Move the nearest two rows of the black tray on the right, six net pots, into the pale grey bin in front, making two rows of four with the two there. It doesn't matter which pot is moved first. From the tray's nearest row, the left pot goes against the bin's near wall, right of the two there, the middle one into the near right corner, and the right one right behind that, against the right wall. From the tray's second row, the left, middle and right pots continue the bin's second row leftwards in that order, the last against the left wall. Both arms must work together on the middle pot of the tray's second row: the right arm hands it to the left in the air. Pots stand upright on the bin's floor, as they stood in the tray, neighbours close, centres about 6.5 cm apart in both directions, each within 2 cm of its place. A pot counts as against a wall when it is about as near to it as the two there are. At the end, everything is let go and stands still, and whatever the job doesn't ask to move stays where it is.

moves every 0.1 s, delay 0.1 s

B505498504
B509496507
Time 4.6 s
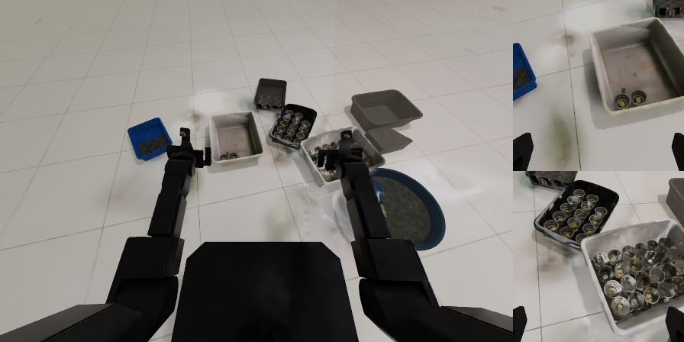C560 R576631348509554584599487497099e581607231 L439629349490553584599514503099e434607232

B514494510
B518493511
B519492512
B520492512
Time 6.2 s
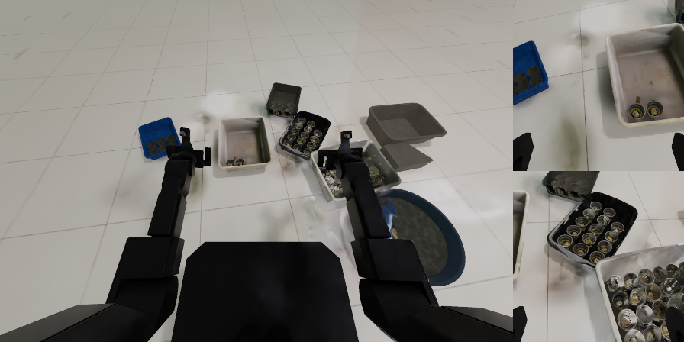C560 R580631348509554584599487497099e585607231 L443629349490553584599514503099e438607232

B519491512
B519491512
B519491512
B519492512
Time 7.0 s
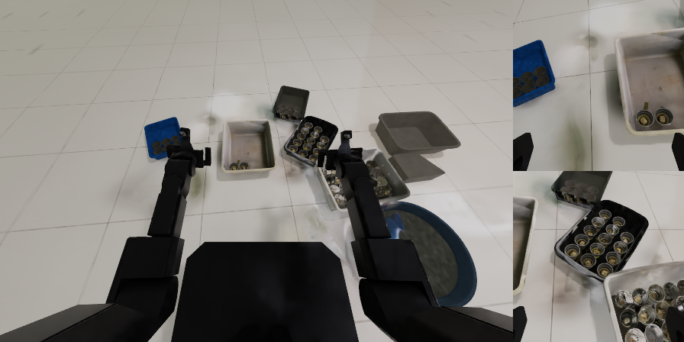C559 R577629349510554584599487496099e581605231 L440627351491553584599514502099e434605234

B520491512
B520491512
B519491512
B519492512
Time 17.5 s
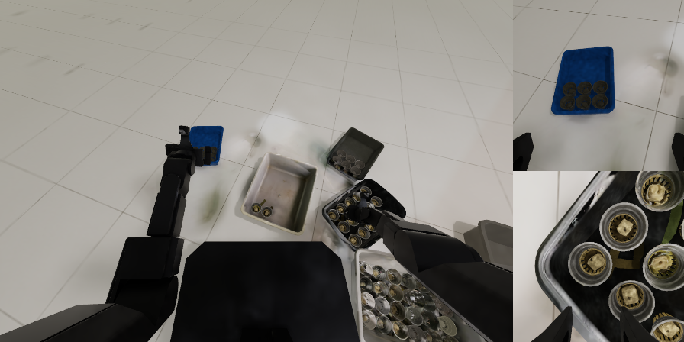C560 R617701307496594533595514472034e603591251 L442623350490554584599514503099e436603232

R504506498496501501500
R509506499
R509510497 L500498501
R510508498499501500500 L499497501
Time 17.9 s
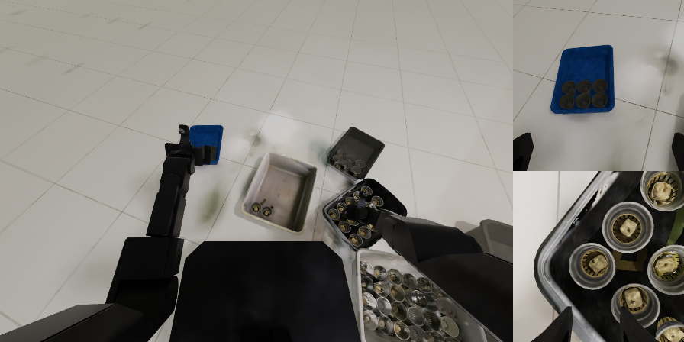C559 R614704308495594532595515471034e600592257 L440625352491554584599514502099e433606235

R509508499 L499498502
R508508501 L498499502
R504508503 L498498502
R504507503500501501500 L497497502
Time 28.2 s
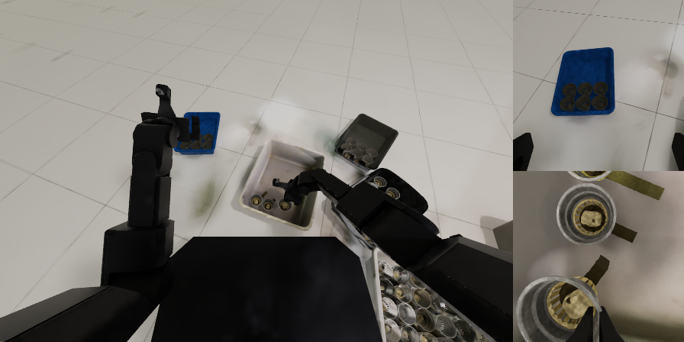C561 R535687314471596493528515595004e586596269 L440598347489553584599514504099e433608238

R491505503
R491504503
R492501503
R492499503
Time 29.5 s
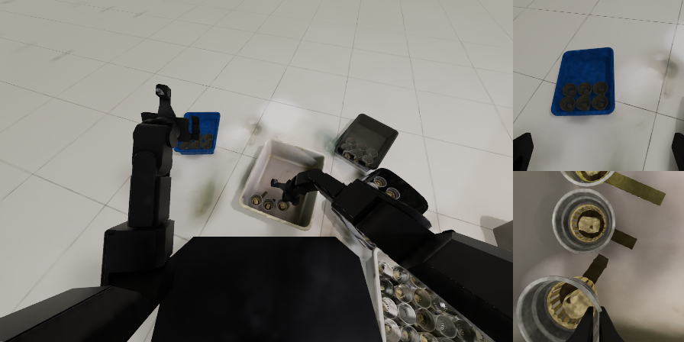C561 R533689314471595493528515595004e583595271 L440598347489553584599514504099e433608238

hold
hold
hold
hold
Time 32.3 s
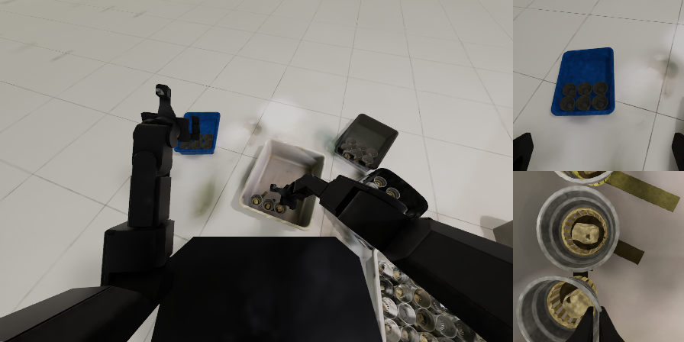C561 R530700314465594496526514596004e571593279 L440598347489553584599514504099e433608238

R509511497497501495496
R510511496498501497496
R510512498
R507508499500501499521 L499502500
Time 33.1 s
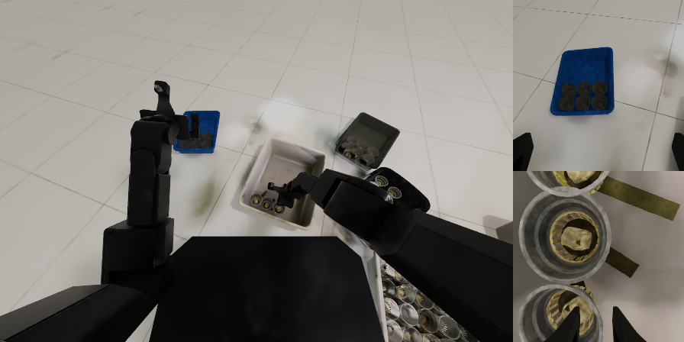C561 R526699317466594495529515595023e559588286 L438594349490553584599514503099e430607241

R510504497 L498500500
R507503497e498501499
R507491496
R516481496500495496500
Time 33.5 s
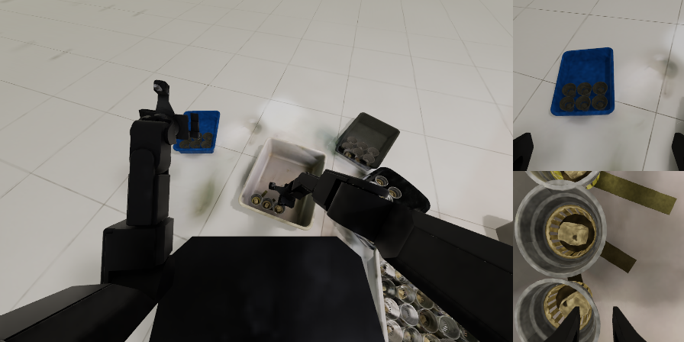C561 R528699317469595494529515595023e563588284 L438594349490553584599514504099e430607241

R507467501501501505500e562521456
R494462501501500504500e540521456
R474458500501509511500e528520457
R482458501503507508500
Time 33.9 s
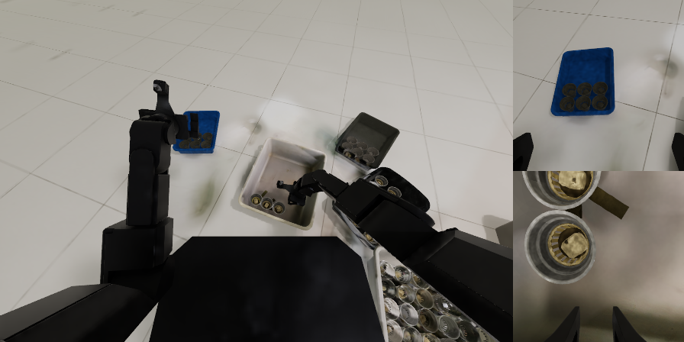C561 R537689316473596493531515594023e583594272 L438594350490553584599514504099e430607241

R507465498502509504511
R518472493501510502511
R520480487500511502506
R518485485500511504500
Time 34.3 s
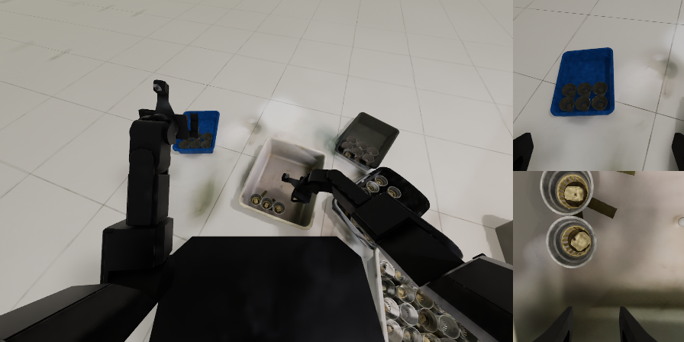C561 R541677315471596500544513589033e593597258 L438594349490553584599514504099e430607241

R521492484500512504500
R525496484500513502500
R524498482498514503500
R522498483498514504500
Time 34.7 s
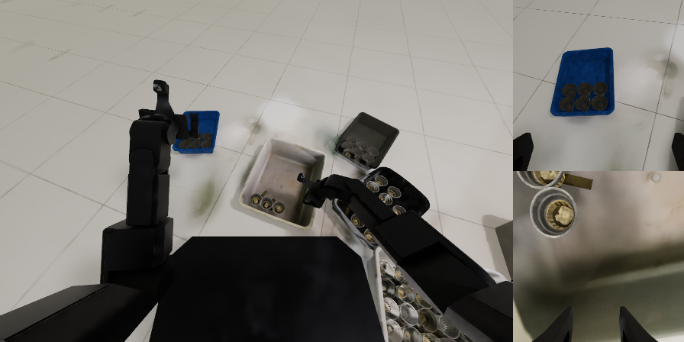C561 R554674312471595507561512578033e601597246 L438594349490553584599514504099e430607241

R524499484499515503500
R524499483499516502500
R523500482498516503500
R521500483499516504500
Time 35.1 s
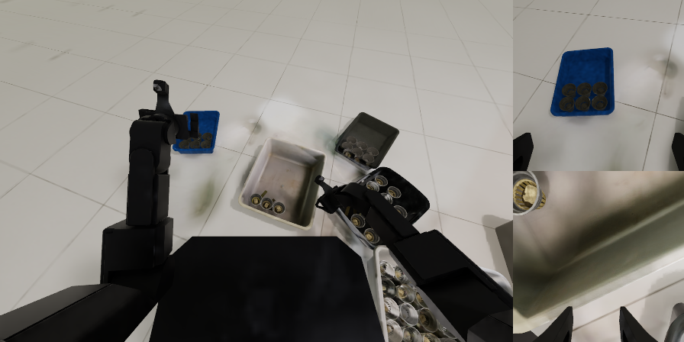C561 R568674307474595514578512561033e606597234 L438594349490553584599514504099e430607241

R523500485499516503500
R523499484498516503500
R522499485499516503500
R521499486499516504500
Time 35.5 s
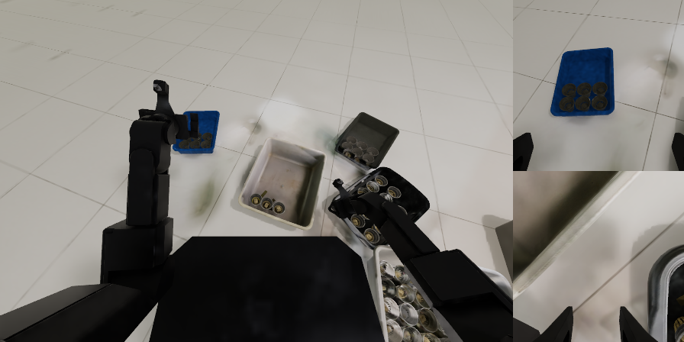C561 R581674303478595521591512539033e609596224 L438594349490553584599514504099e430607241

R521501484499516504500
R523501485499516503500
R522501485499515504500
R522501487499515504500
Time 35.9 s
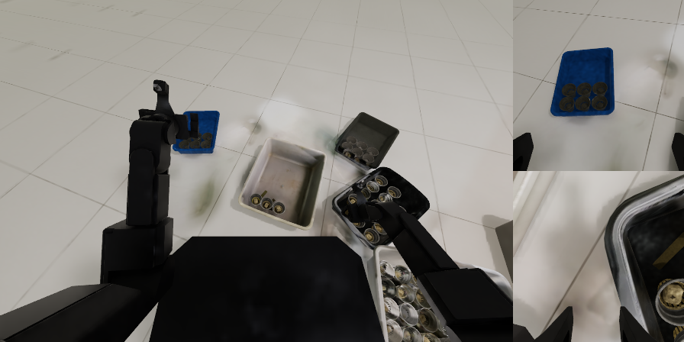C561 R595674298483595526598513516033e610595216 L438594349490553584599514504099e430607241

R523501487499515503500
R523502485499514503500
R523504484498513504500
R525505485498513504500
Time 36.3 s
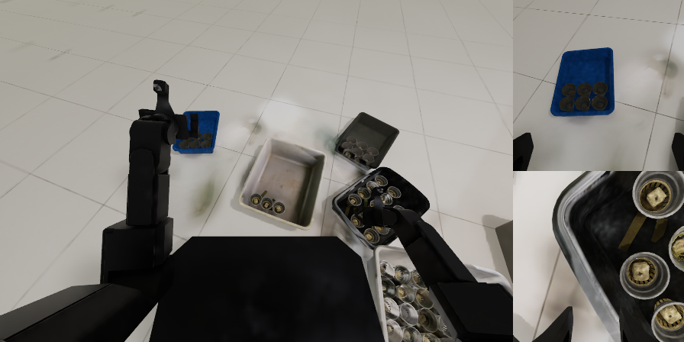C561 R607673295489595530599513495033e610593210 L438594349490553584599514504099e430607241

R526509486498512503500
R525512486498511503500
R511511488498507504500
R507516492498505503500
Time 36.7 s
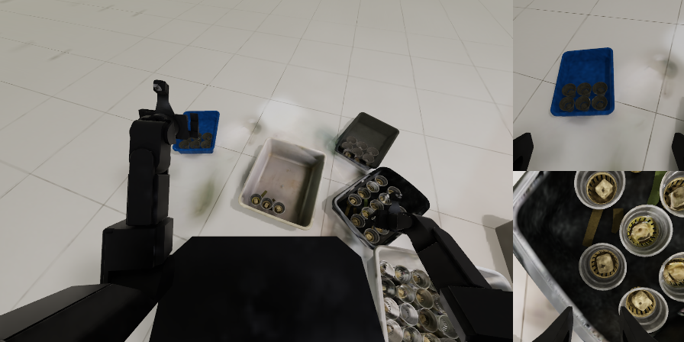C561 R620674291494595532597513479033e611592208 L438594349490553584599514504099e430607241

R506519496499505504500
R507521496498505504500
R501511504499504504500
R496508508500502504500
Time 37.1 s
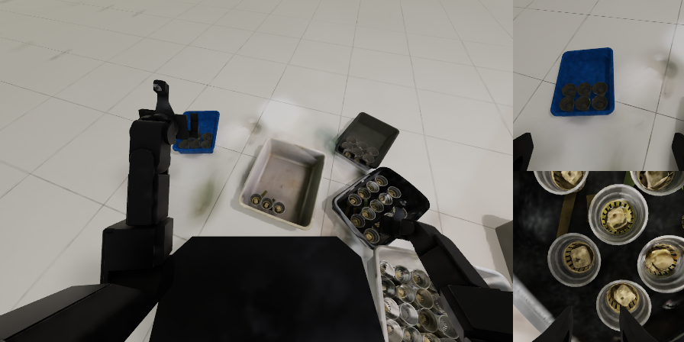C561 R625681288496595530595513473033e611592209 L438594349490553584599514504099e430607241

R494510509501500503500
R494512507500500503500
R492511506499500504500
R491511506499500503500
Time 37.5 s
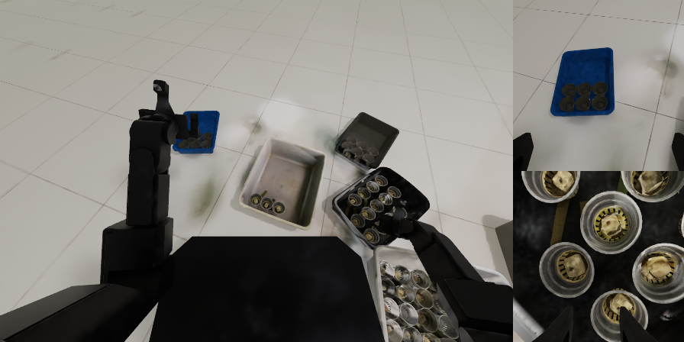C561 R627683289496595531595514471033e611593212 L438594349490553584599514504099e430607241

R492510507
R490510507500500504500
R489510506500500504500
R489508505500500503500
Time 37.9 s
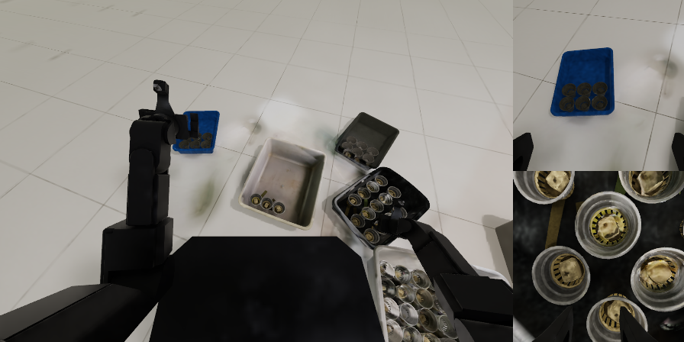C561 R628686290496595531595513471033e611593215 L438594349490553584599514504099e430607241

R488505505500499503500
R487504505500499504500
R488503506500500504500
R489503506500500503500
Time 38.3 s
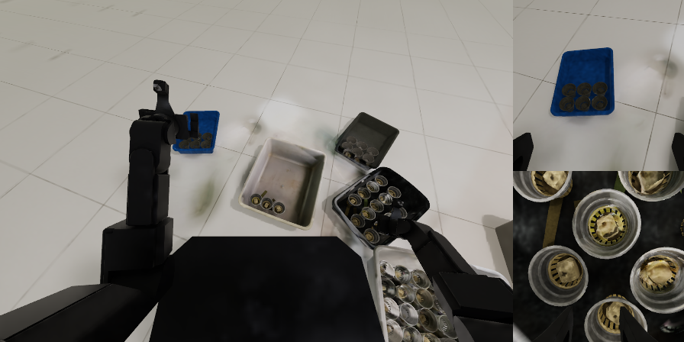C561 R628687289496595531595513472033e611593216 L438594349490553584599514504099e430607241

R488502507500500503500
R491502505
R494502503
R496502501
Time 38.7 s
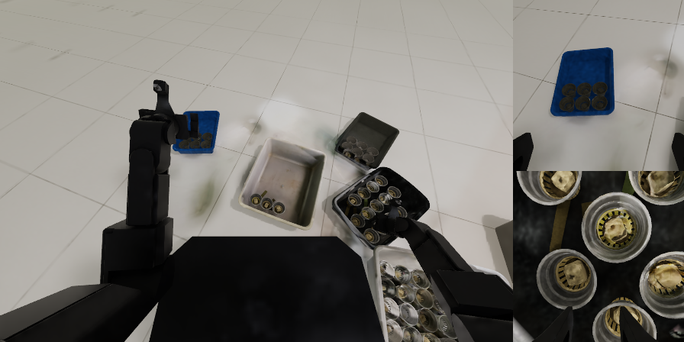C561 R626687291494595531595515472033e611593217 L438594349490553584599514504099e430607241

R498501500
hold
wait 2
R498513503
R496524506
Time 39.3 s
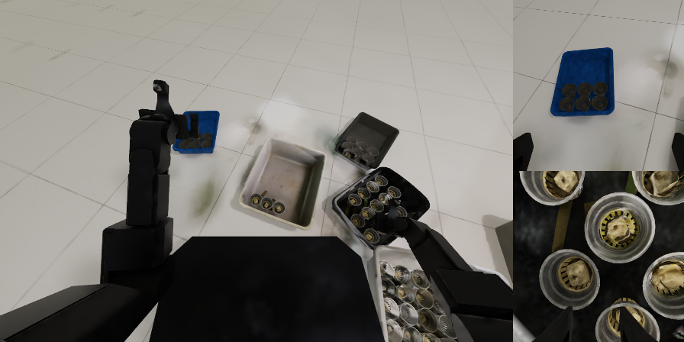C561 R626687291494595531595515472033e611593217 L438594349490553584599514504099e430607241

R496529506
R492530503
R493527498
R494523497
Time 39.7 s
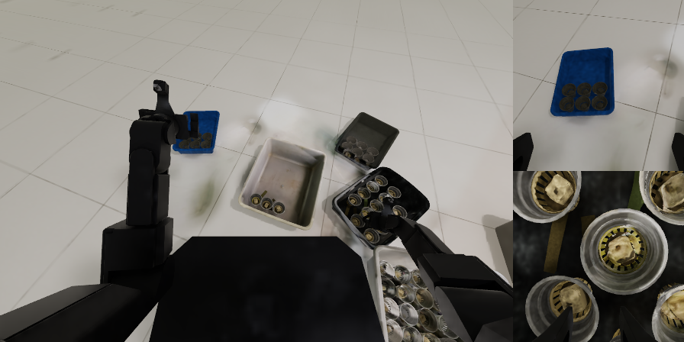C561 R626695296494594532595515472033e610595229 L438594349490553584599514504099e430607241

R495516496
R494512497
R493508497500500500467
R493506498500500500467
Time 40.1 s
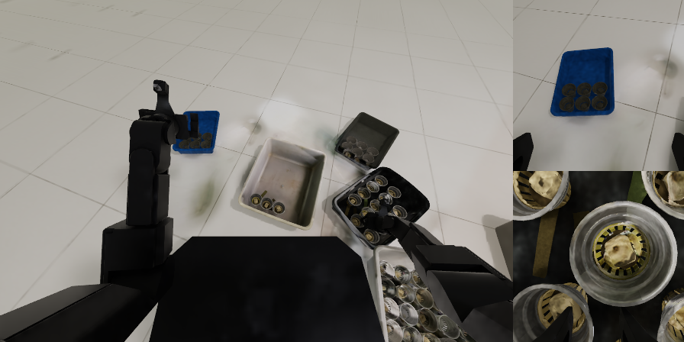C561 R626700296495595531595515471026e609595235 L438594349490553584599514504099e430607241

R492505499500499501482
R493505497499499501495
R494504498499499501495
R494504499500499501495
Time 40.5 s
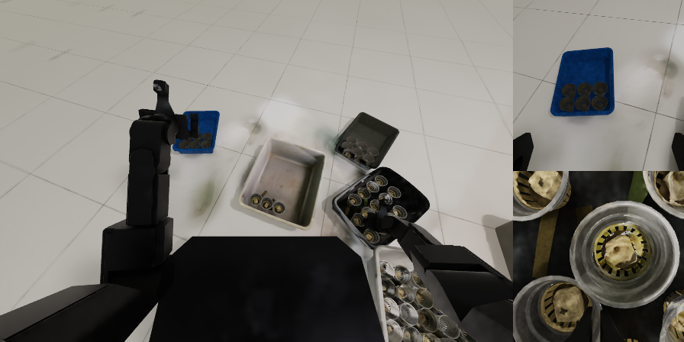C561 R626700296495595532595515471005e609595235 L438594349490553584599514504099e430607241

R499495501
R504486503
R505465507
R508450502
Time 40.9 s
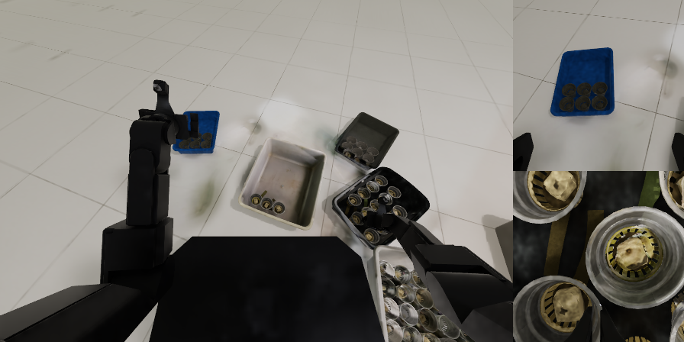C561 R624697297492595529594516471005e609595232 L438594349490553584599514504099e430607241

R510440503504494497495
R514435509505491497495
R513433512506487497495
R510436508505484497495
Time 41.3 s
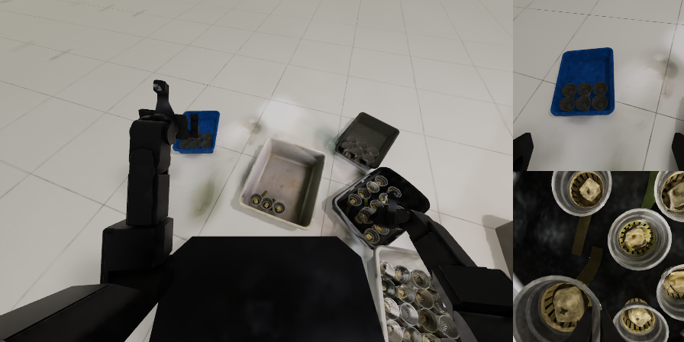C561 R623678296489595528596517478005e613592218 L438594349490553584599514504099e430607241

R499442504503482497495
R492444506502481497495
R477452509503480498495
R472461510503480498495
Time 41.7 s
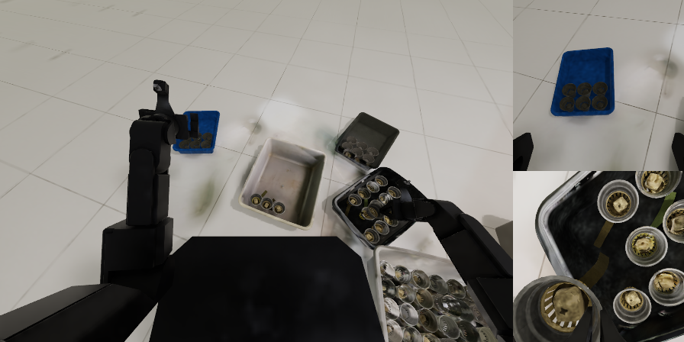C561 R619658297483595526599517501005e620585212 L438594349490553584599514504099e430607241

R467474506502481498495
R467483506501482498495
R478488505501486499495
R479488509502486499495
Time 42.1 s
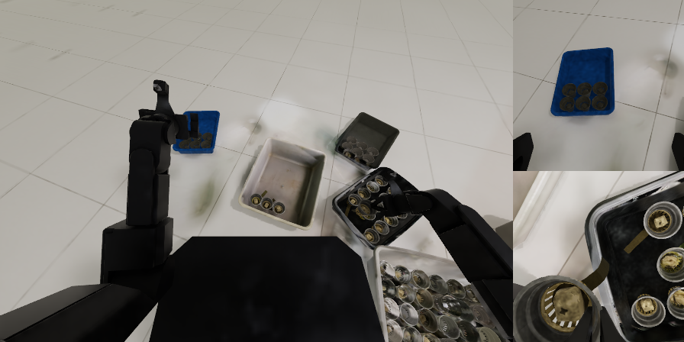C561 R605651298477595522595517525005e622583213 L438594349490553584599514504099e430607241

R475487511502484498495
R480488511503487498495
R479488510503487498495
R474489508501484498495
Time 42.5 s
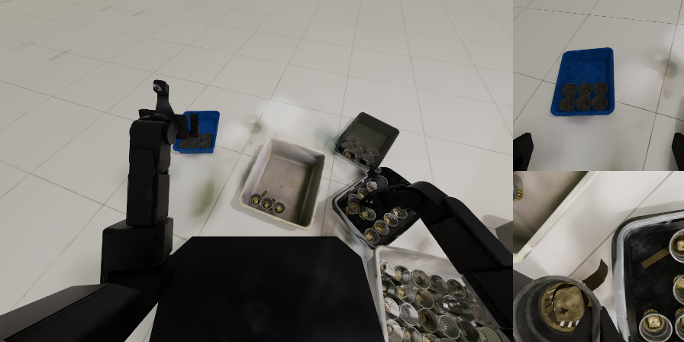C561 R595649301474595518589517542005e622584218 L438594349490553584599514504099e430607241

R477489509502487500495
R477489511503488500495
R472492507501485499495
R475492508502487500495
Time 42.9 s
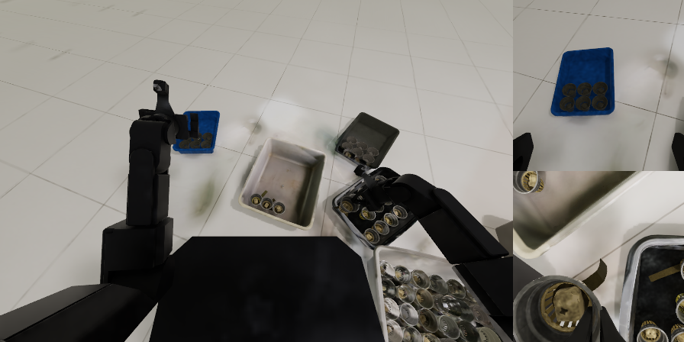C561 R586647302472595512580516558005e622585223 L438594349490553584599514504099e430607241

R472493510503488501495
R468496507501485500495
R471495507501488501495
R472497508502488501495
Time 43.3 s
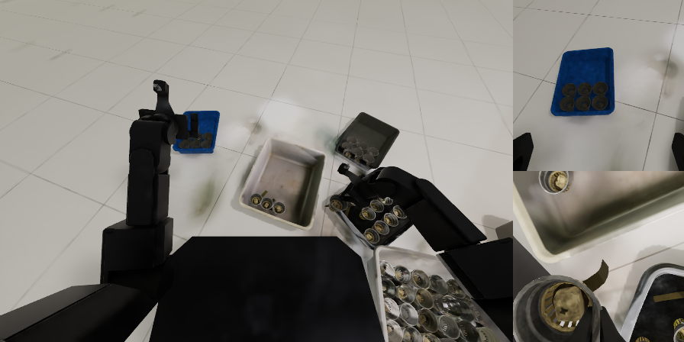C561 R575645305470595508568516572005e620586231 L438594349490553584599514504099e430607241

R471500506501485499495e497500525
R472500508501488500495e497499525
R473503507501488500495
R472509505500487500495
